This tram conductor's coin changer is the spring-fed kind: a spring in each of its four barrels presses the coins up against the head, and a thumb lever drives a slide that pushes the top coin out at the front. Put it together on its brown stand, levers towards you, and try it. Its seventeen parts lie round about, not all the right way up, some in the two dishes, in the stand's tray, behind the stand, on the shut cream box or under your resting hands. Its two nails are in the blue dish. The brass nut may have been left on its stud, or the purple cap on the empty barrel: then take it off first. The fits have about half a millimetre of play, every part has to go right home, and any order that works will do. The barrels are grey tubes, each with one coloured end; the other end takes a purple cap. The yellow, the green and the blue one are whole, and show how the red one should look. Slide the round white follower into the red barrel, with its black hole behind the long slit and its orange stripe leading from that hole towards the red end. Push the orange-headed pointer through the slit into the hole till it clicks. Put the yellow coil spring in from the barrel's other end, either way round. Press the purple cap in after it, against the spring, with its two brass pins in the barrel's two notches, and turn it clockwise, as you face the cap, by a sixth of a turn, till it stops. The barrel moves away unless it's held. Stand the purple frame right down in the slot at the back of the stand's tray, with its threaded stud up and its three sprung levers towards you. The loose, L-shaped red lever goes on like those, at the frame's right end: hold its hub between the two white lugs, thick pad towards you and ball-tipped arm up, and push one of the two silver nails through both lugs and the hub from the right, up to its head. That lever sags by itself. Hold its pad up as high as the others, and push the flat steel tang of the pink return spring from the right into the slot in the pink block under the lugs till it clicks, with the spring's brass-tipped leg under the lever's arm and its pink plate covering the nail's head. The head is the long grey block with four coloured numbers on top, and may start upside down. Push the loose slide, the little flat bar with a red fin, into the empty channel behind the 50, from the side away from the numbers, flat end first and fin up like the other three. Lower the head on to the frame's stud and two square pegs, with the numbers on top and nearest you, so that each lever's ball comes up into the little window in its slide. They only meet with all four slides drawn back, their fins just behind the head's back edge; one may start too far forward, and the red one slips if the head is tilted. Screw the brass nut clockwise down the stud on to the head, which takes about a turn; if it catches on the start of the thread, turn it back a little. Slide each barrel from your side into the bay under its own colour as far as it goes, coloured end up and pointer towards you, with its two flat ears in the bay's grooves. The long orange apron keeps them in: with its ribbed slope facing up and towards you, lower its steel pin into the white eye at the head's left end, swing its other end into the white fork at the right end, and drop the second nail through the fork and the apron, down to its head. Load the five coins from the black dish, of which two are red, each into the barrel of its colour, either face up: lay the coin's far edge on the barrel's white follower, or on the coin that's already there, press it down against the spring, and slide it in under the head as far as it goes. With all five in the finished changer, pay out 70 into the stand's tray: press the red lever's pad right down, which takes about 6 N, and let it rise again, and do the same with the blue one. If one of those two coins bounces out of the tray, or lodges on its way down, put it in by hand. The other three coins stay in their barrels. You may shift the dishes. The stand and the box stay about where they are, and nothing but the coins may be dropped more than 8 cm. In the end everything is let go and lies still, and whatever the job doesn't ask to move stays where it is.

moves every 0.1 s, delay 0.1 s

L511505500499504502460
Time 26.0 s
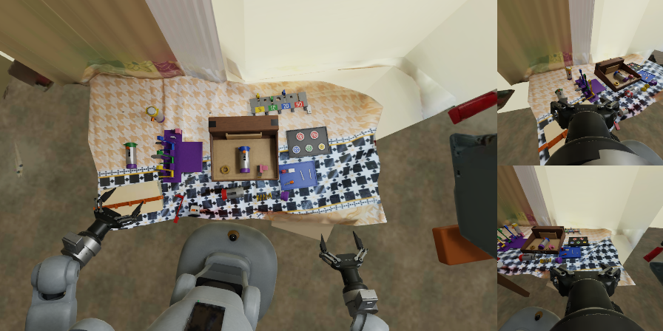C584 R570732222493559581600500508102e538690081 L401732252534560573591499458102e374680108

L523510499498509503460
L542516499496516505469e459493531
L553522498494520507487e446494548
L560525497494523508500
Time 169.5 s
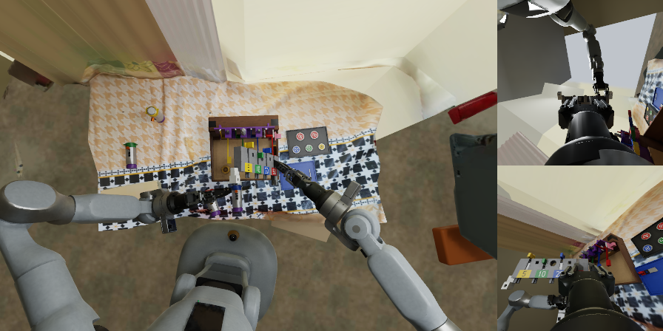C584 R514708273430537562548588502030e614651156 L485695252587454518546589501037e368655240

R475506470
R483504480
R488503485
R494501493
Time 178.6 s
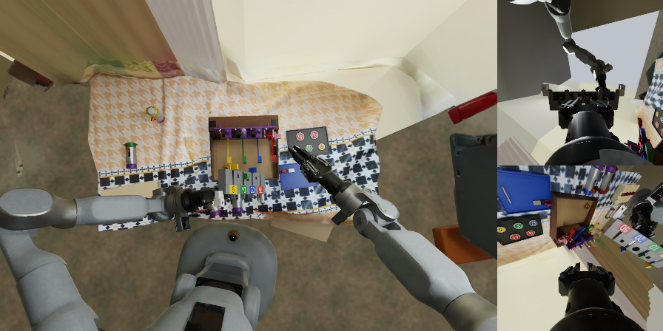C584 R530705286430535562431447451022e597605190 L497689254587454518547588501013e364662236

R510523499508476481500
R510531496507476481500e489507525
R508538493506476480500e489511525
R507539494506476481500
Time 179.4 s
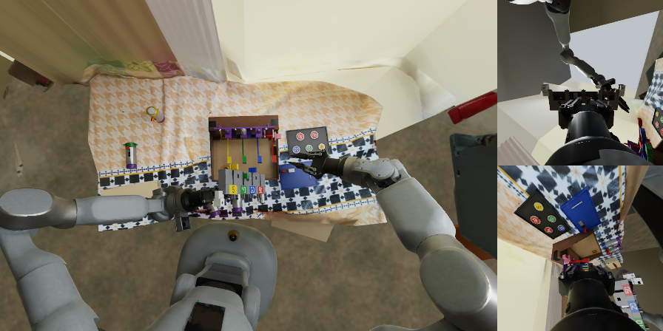C584 R533734278430569514472491404021e581609213 L497689254587454518547588501013e364662236

R504546493503477481500
R502547492502477481500
R504542492501481483500e480514521
R505536492501484486500e489515513
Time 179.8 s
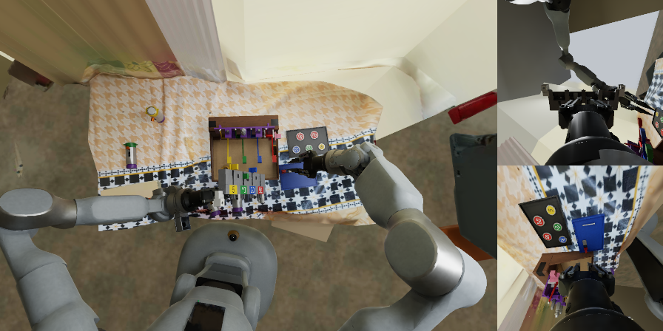C584 R533752275449586497503499400022e572613222 L497689254587454518547588501013e364662236

R503524497501490491500
R501516498500493493500
R504509499500497496500e502505501
R504504500e507504497
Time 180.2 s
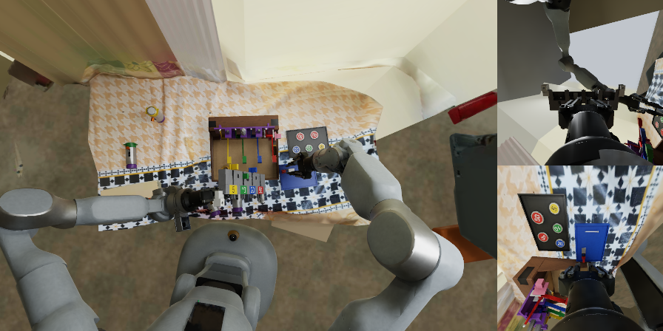C584 R533759274458591493515499401021e569617226 L497689254587454518547588501013e364662236

R504502500
R503501500
R504502499
R504502499
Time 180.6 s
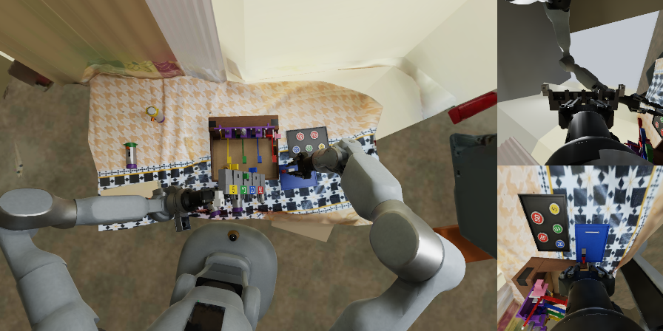C584 R533759274458591493514499401021e570618226 L497689254587454518547588501013e364662236

R504502500
R504502500
R504502499
R504501499
R504501499
R504502499
R504501499
R501507499
R499511498500500498500
R498513497
R498510497500500498500e505508499
R501508498e508508497
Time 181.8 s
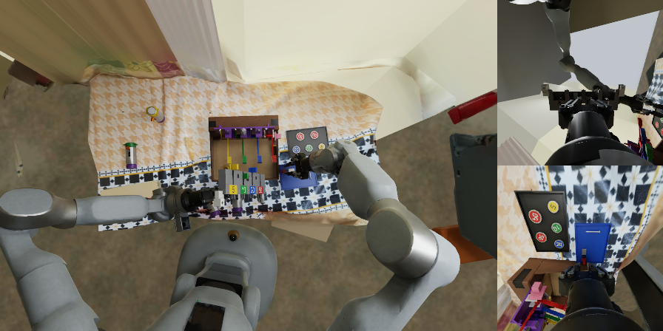C584 R532763273461592494515500401021e569619226 L497689254587454518547588501013e364662236

R499506499
R501507499
R502507499
R501507500
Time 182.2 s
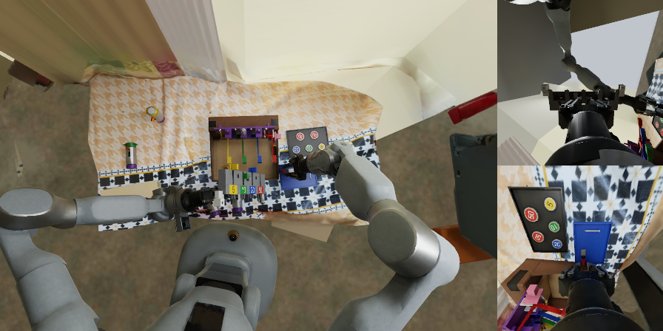C584 R531764273460591494514500401021e570621226 L497689254587454518547588501013e364662236

R501507500
R502505500499501499478e505506498
R504503500499501499478e506504498
R503501501500500500487
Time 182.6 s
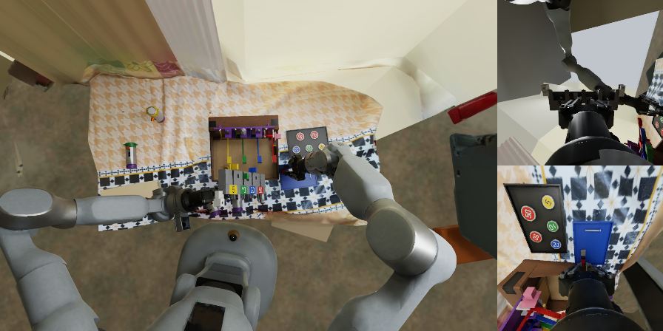C584 R530766273460591493514499401006e571623226 L497689254587454518547588501013e364662236

R504502500500500500494
R504502500500500499494
R504502499500501499494
R504502499
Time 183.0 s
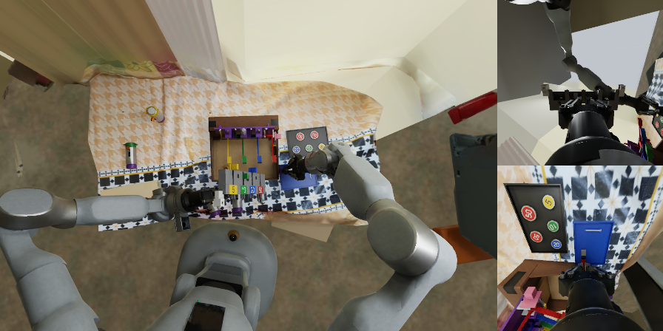C584 R530766273460592494514499401007e571623226 L497689254587454518547588501013e364662236

R504501499
R504501499
R504501499
R504502499
R505502499
R505502499
R504501500
R504501500
R504502499
R504502499
R504502499
R504501499
R504488500
R503474500
R501453502498504502494
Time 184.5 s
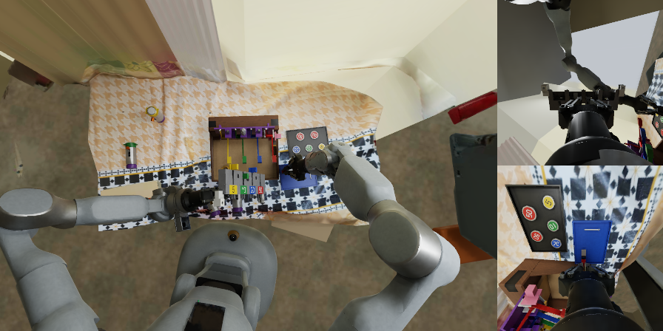C584 R530761273460592494514499401007e572618224 L497689254587454518547588501013e364662236

R498440501495508504494
R496432504494511505494
R494431505494512507494e517472472
R494432505493513507494e518477471
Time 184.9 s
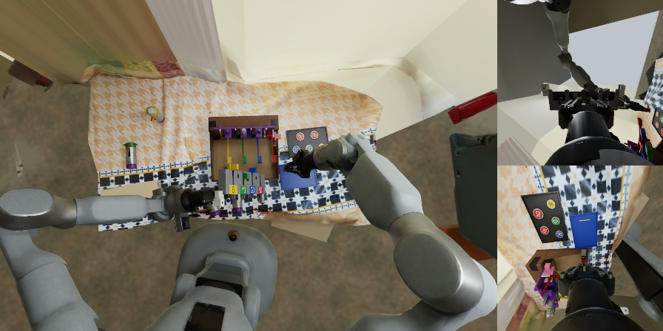C584 R528735273453588491499490401007e576606216 L497689254587454518547588501013e364662236

R493434504492514508494
R491441505493515508494
R493450505492515508493
R491469503490517509493
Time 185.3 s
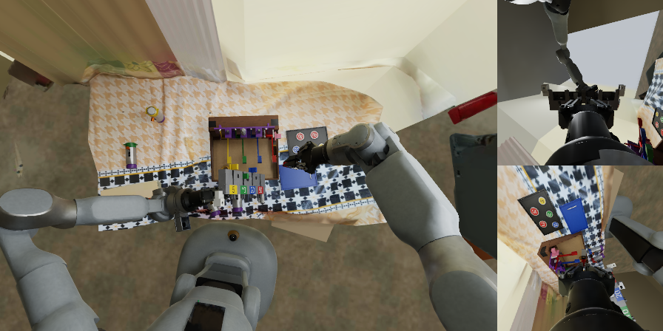C584 R524710274441580492480475405007e582599207 L497689254587454518547588501013e364662236

R491484506489521510493
R490495504486524512493
R488501503484525514493
R487503502484525514493e522522490
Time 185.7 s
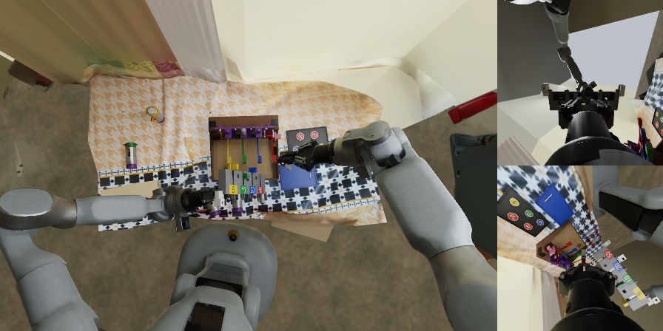C584 R519705278426568501456452424007e587602203 L497689254587454518547588501013e364662236

R487503503484525513493e523521486
R485500503484525514493
R485501502485525514493
R486502501485525514493
